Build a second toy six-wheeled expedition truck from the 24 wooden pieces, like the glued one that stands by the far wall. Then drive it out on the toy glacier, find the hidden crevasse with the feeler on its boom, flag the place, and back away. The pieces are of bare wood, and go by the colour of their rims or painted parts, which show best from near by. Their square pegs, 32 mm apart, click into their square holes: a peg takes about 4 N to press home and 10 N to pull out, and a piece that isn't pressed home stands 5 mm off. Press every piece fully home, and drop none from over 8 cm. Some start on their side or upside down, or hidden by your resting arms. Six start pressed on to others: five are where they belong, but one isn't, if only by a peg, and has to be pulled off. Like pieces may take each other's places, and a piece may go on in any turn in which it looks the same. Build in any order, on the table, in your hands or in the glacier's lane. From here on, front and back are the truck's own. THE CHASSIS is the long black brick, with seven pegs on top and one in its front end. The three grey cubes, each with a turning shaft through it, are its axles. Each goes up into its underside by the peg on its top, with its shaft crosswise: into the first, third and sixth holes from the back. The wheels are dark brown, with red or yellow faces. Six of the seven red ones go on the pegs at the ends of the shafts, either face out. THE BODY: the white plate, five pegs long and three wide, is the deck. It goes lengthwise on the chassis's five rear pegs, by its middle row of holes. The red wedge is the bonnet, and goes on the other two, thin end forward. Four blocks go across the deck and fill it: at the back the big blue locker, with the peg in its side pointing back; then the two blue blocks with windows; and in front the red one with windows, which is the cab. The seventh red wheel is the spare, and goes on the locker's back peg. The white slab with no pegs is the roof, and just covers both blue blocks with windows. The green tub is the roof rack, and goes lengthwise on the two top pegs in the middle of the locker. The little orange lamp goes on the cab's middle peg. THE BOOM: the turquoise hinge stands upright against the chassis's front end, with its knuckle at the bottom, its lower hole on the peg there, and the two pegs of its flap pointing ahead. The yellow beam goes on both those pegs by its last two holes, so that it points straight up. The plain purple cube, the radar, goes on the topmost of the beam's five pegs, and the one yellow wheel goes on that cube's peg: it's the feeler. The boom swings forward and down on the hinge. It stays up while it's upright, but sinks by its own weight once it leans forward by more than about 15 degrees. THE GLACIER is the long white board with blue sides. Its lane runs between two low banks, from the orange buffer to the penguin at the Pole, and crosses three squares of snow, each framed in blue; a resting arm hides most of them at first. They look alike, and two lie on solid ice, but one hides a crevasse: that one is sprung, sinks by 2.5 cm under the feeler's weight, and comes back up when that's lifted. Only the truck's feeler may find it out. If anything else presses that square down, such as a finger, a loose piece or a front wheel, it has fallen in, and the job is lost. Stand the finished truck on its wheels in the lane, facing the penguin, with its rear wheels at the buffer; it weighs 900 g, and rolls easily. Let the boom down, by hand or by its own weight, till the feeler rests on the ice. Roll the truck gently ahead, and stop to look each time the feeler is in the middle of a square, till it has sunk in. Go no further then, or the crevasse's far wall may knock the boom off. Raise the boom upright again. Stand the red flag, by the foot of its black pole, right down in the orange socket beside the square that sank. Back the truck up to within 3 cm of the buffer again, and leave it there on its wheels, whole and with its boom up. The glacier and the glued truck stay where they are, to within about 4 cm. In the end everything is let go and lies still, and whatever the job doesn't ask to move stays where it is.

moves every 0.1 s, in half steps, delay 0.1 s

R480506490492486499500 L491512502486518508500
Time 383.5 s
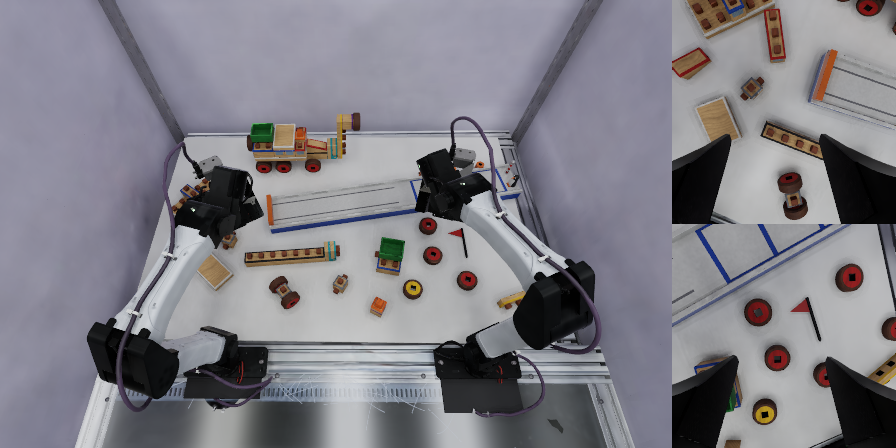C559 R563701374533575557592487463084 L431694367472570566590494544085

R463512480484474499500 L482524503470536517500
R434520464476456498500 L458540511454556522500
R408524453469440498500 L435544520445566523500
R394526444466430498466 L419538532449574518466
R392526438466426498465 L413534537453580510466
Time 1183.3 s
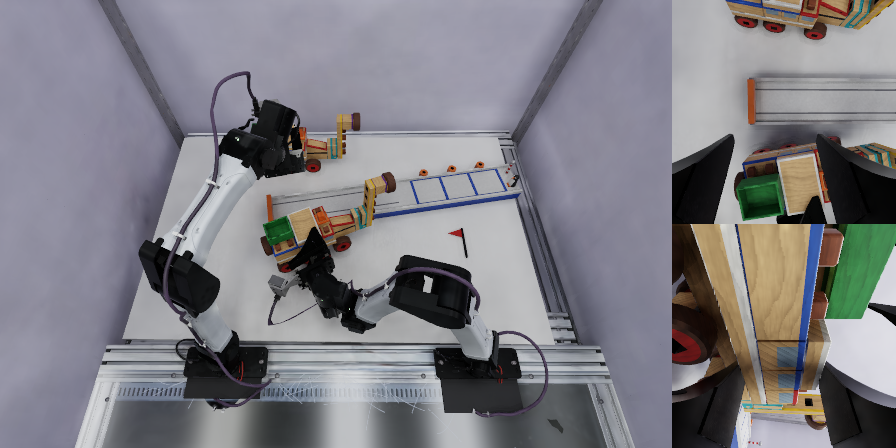C559 R477711361456508590491401504063 L459680392491573568599498516078

R499428496508500524490 L500492513
R499430496508500524490 L499494508
R499436496508500521490 L499498506
R499452496506500518490
R499474498504502512490 L500506500
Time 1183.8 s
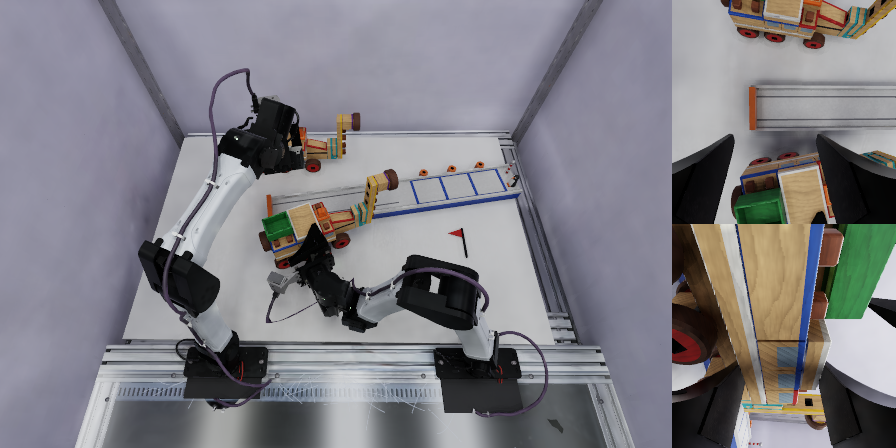C559 R477705360455503589497400502063 L459678394491571570599498515078

R498492501 L502506499
L502504499
R498500504
R497500502
R495500504
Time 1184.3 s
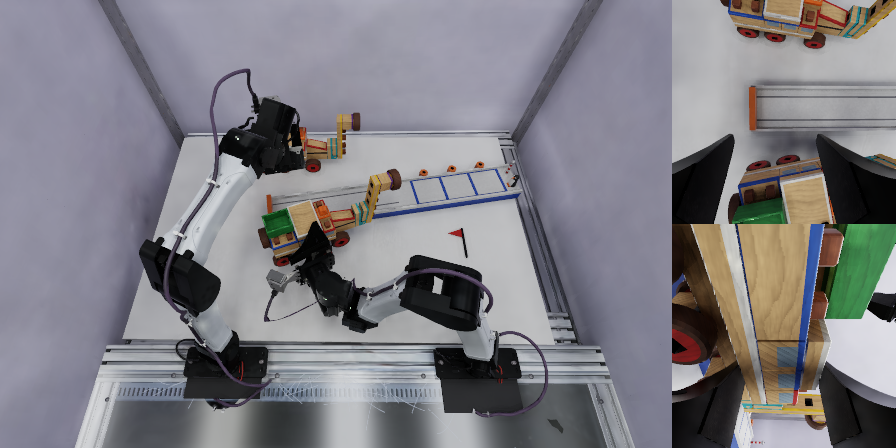C559 R478703360456501590500400501063 L459679394490571570599498516078

R494500502
R494500502
R497502502
R498506501
R500508500
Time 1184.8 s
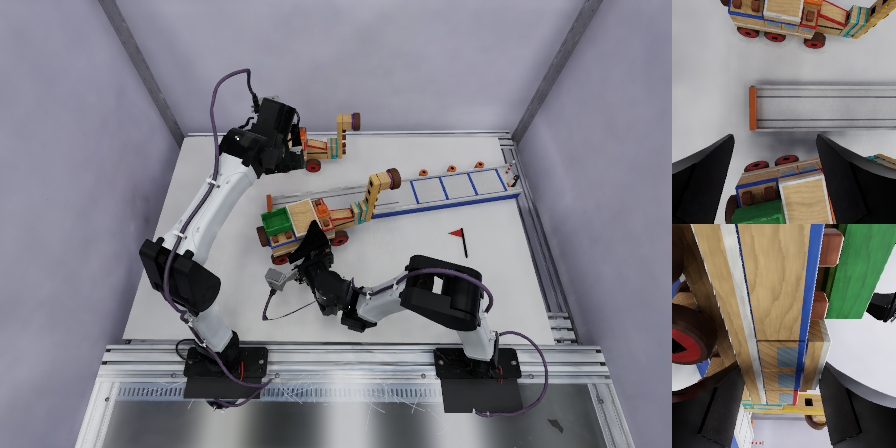C559 R477701360456500590501400500063 L459679394490571570599498516078

R500508500
R500506500
hold
hold
R500496500
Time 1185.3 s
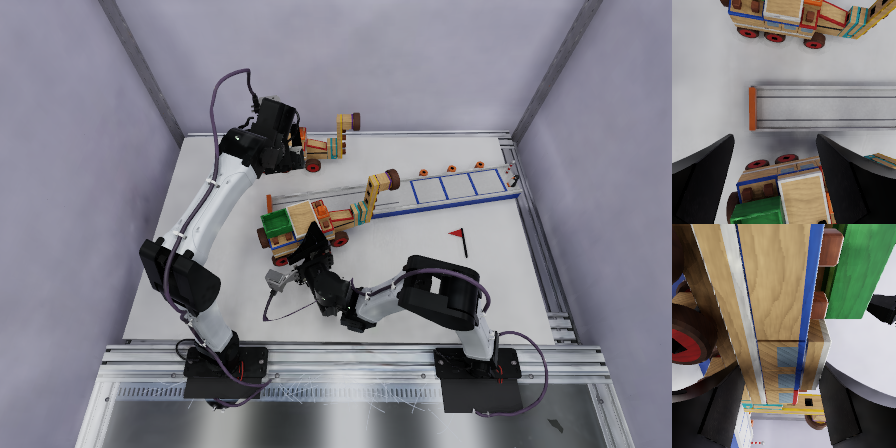C559 R477703360456501590500400501063 L459678394490571570599498516078

R500496500
R511492514502502503490
R519488529502508503490
R526488553502512503490
R529486573504518505490
R524486589502520506490
R515488594502518506490
R499492590501516504490
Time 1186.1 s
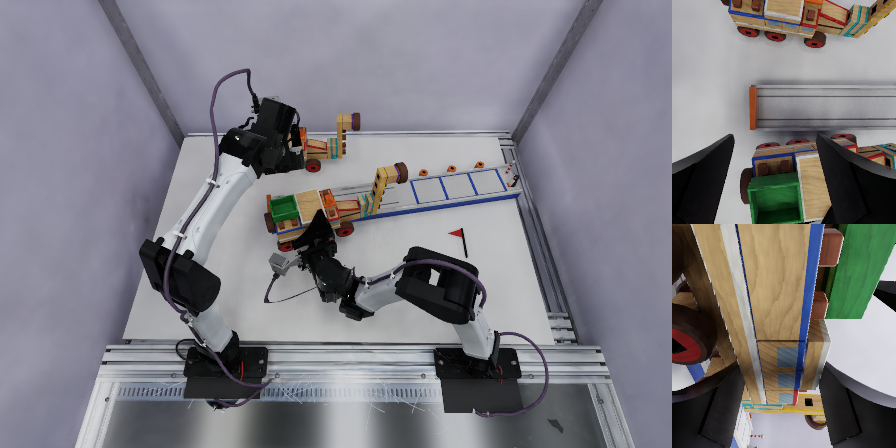C559 R481702371465499594501400500063 L459679394490571570599498516078

R489498583501512502490
R484504556499506498490
R483508547498504497490
R483508540
R481502544499502498490
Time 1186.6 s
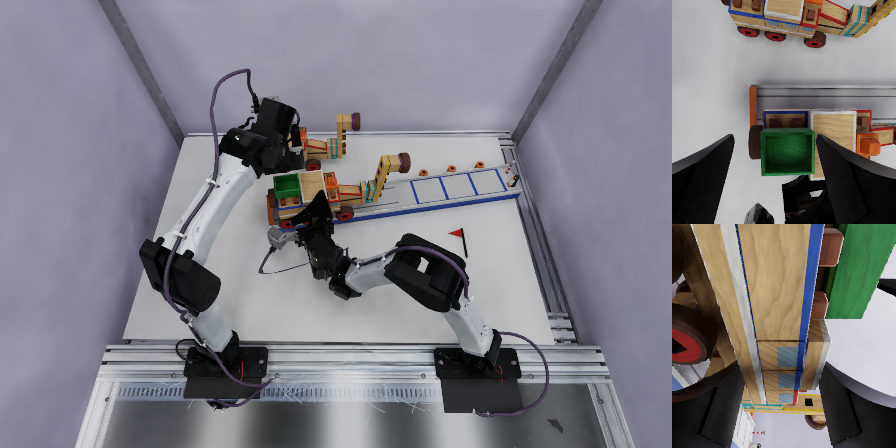C559 R481702384474498596502400499063 L459679394490571570599498516078

R481500541
R487500537
R491500532
R492500526
R489500523
